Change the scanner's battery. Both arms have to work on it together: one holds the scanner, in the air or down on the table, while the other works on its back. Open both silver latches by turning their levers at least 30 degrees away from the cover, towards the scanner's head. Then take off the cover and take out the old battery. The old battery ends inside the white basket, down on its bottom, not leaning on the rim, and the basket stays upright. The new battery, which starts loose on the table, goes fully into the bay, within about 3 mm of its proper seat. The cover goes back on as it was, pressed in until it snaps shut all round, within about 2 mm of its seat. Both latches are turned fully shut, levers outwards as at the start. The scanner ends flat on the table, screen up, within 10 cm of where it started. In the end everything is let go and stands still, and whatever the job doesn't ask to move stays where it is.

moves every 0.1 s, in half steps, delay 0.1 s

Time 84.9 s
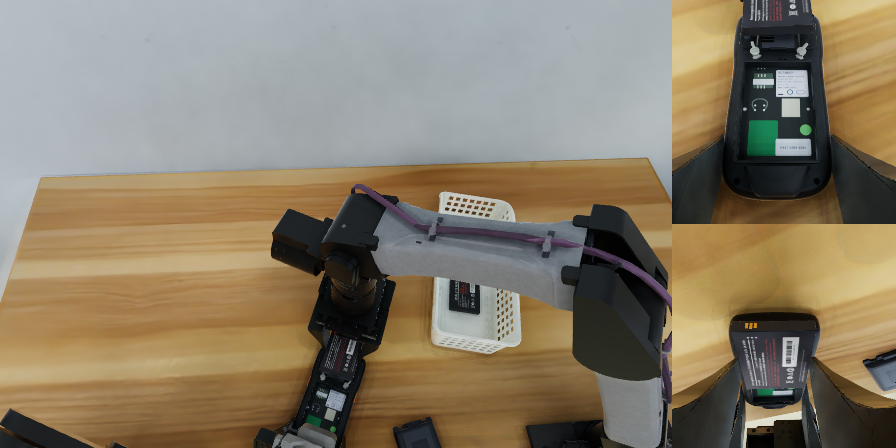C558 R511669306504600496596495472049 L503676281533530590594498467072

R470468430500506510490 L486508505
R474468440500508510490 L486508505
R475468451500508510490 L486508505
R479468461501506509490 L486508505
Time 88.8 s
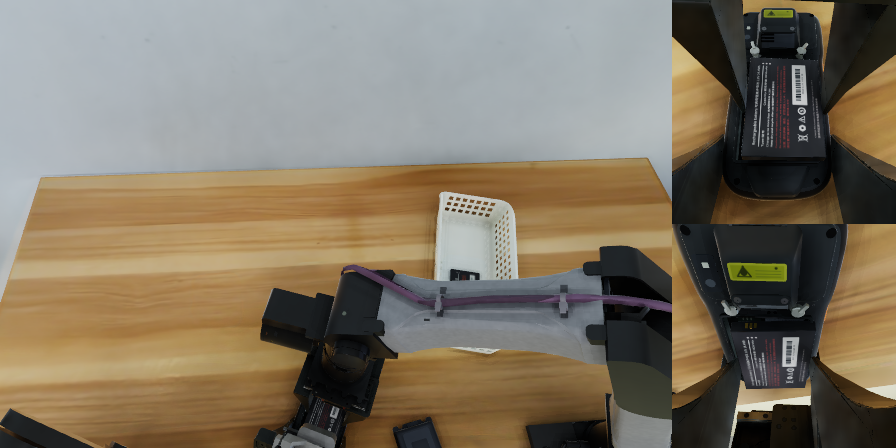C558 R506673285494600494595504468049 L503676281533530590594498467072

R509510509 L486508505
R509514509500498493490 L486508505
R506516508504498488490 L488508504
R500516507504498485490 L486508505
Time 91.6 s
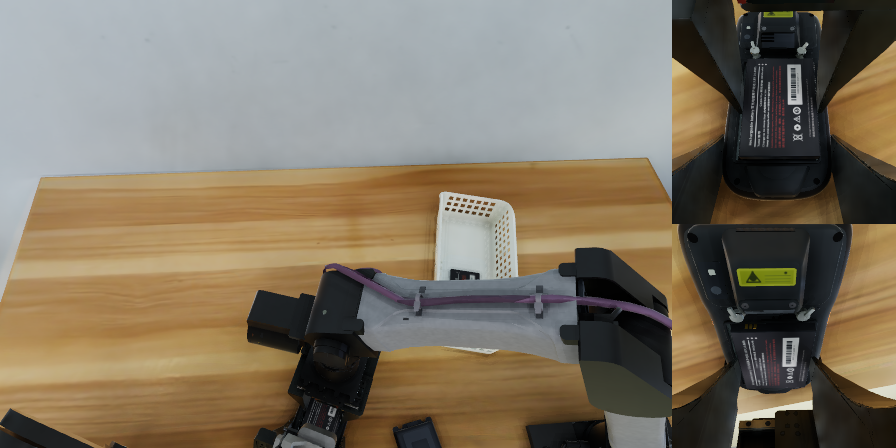C558 R505674285501600495595498469049 L503676281533530590594498466072

R501500502500500500512 L488508504
R499496498 L488508504
R499496498 L488508504
R499496498 L488508504
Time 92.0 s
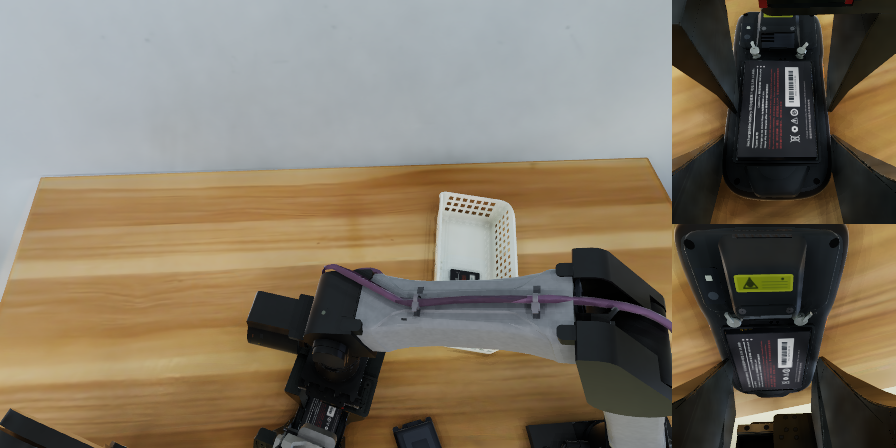C558 R505674286502600496595497469061 L503676281533530590594498466072

R499496498 L488508504
R499496498 L488508504
R499496498 L488508504
R500496497 L488508504
R502496496 L488508504
R503496498 L488508504
R502496496 L488508504
R502496496 L488508504
R502496496 L488508504
R503496498 L488508504
R503496498 L488508504
R502496496 L488508504
R500496497 L488508504
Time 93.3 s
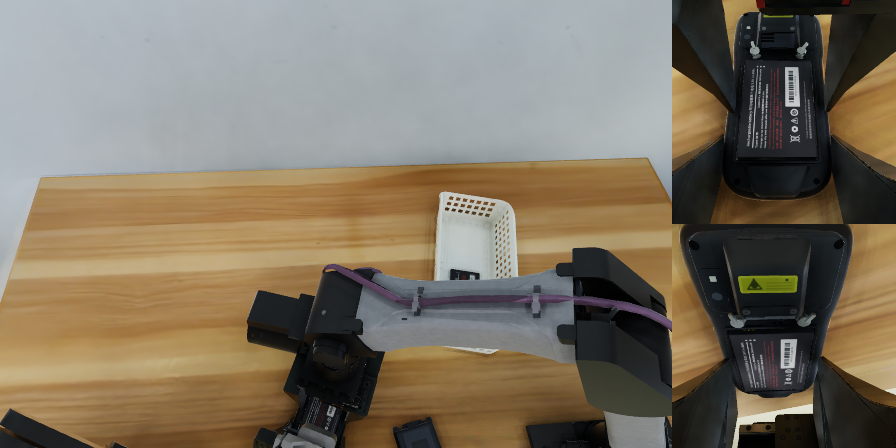C558 R505675286501600496595498469061 L503676281533530590594498466072

R500496497 L488508504
R502478499 L488508504
R501460502 L488508504
R521452519501490502500 L488508504
R533446540502482506500 L488508504
R532452538502480506500 L488508504
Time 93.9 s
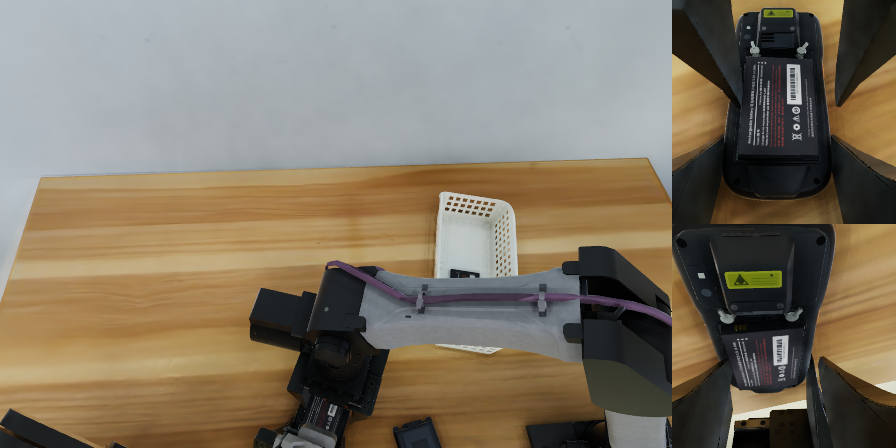C558 R507672286502600495595496469062 L503676281533530590594498466072

R556470534505470504500 L488508504
R567482521505460504500 L488508504
R553484512505464504500 L488508504
R548482505509458509511 L488508504
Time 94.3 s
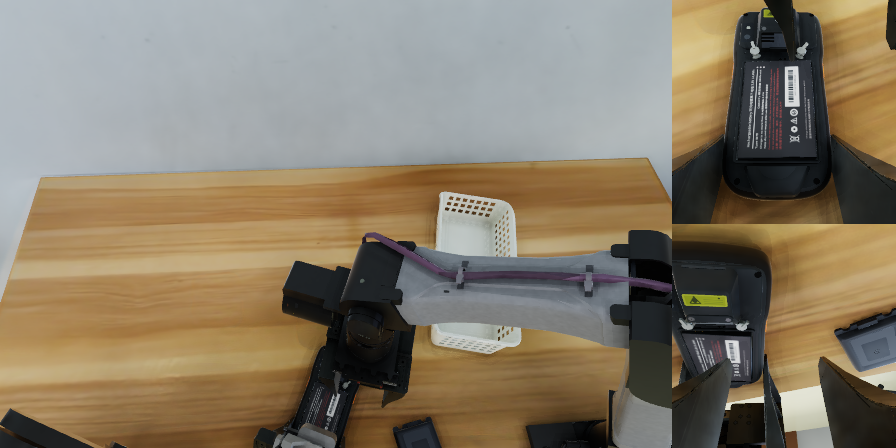C558 R518669290504600493598494481062 L503676281533530590594498466072

R555486498509454509511 L488508504
R546488499509462506506 L488508504
R544486493509460506506 L488508504
R550490487509456506506 L488508504
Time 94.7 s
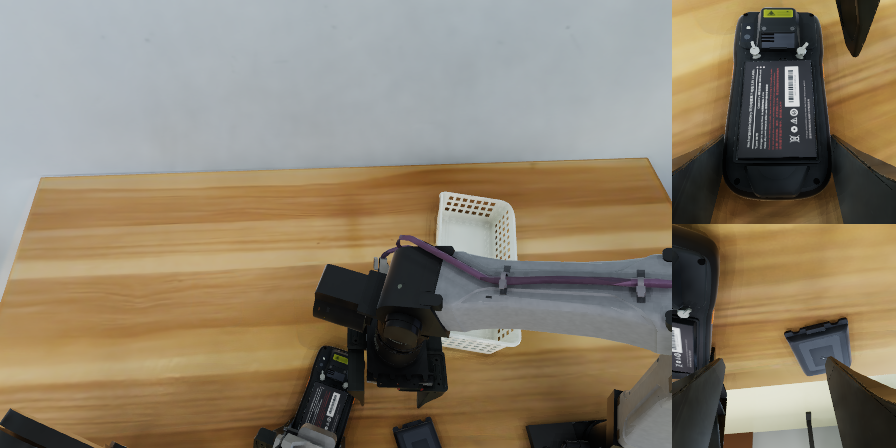C558 R527668288504600494600496497072 L503676281533530590594498466072

R539490489508464504500 L489508505
R521490478509468506500 L488508504
R511494467509472506500 L488508504
R511494460508474504500 L488508504
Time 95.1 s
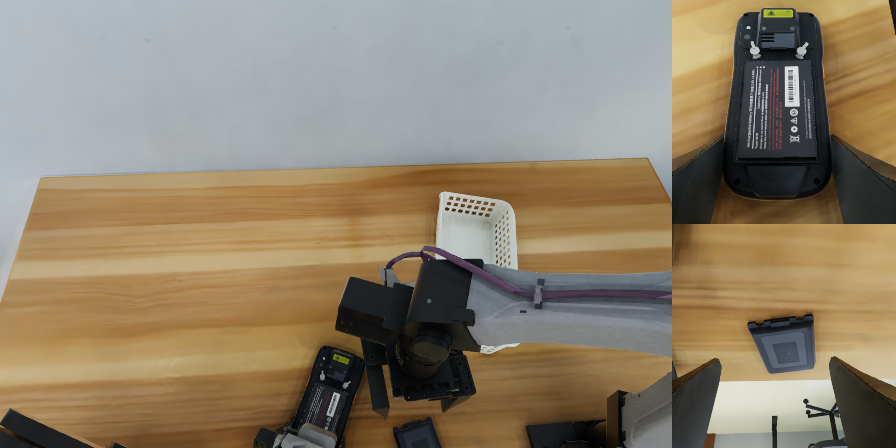C558 R535668284504600495599497515078 L503676281533530590594498466072

R507492468508478504500 L488508504
R501494480507484507500 L488508504
R497502490507488507500 L488508504
R495506496506492505500 L488508504
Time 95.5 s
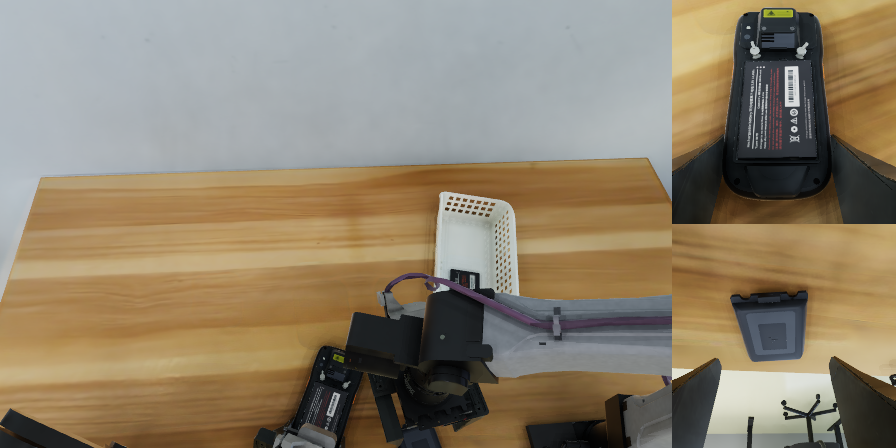C558 R537668278504600496597497524078 L503676281533530590594498466072

R494508499507494503500 L488508504
R493510500507494503500 L488508504
R493512500508494504500 L488508504
R493514500507494503500 L488508504
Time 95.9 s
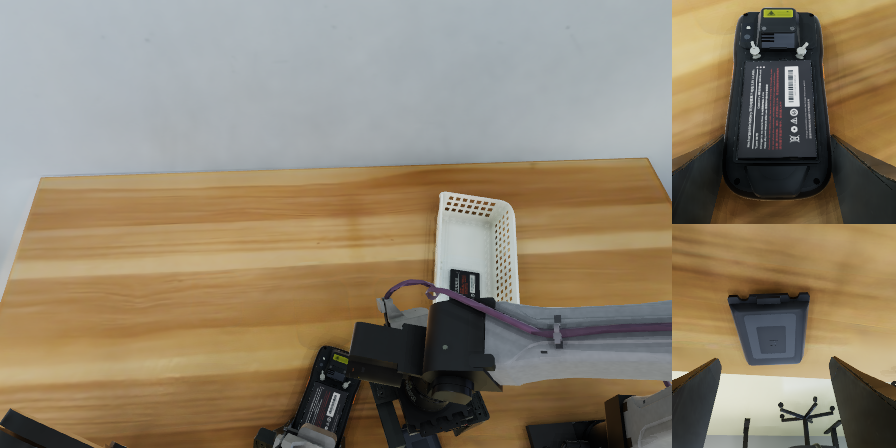C558 R538670276503600496597498526078 L503676281533530590594498466072

R493510500507494503500 L489508505
R492504503506496501500 L488508504
R493502505506496501500 L488508504
R492500506506496501500 L488508504
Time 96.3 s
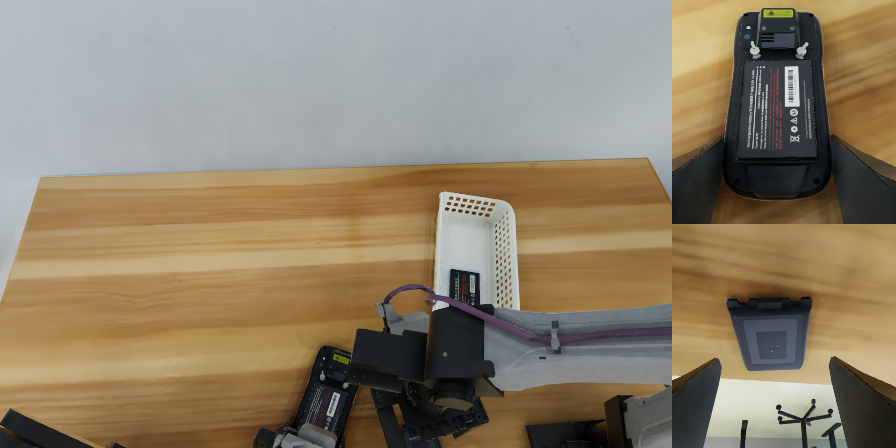C558 R538671276502600497596499527078 L503676281533530590594498466072

R492502506506496501500 L488508504
R492502506506496501500 L488508504
R492500503 L488508504
R492500503 L488508504
R492500503 L488508504
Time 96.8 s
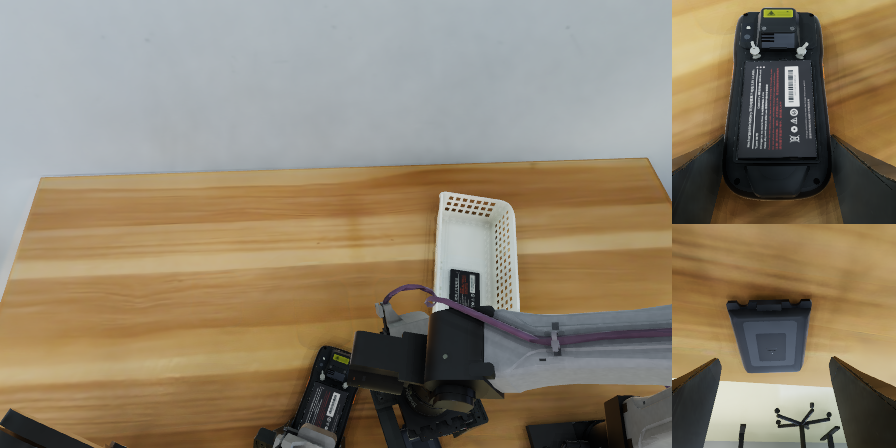C558 R538672276502600499596498527078 L503676281533530590594498466072

R492500503 L488508504
R493498500 L488508504
R493496500 L488508504
R493496500 L488508504
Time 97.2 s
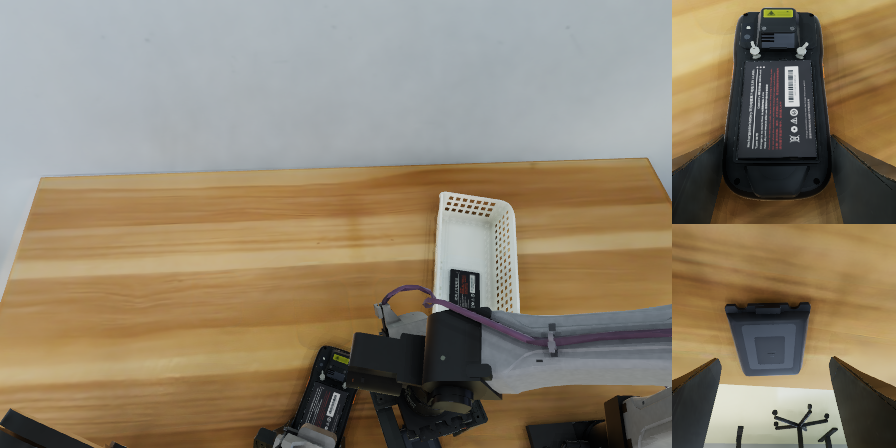C558 R538672276503600499596497528078 L503676281533530590594498466072

R493496500 L488508504
R496498501 L488508504
L488508504
L488508504
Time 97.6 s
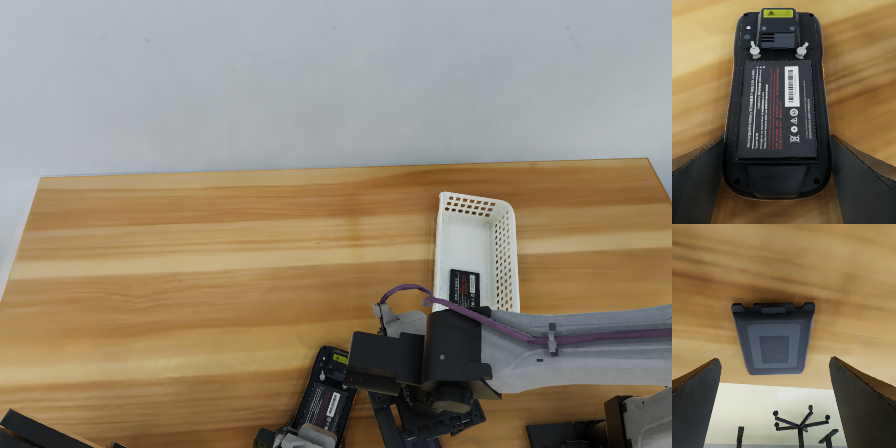C558 R537672277502600499596498528078 L503676281533530590594498466072

L488508504
R500510497498500501500 L489508505
R500518497 L488508504
R507522495496500501500 L488508504
R517526493495500496500 L488508504
R525528490495500493500 L488508504
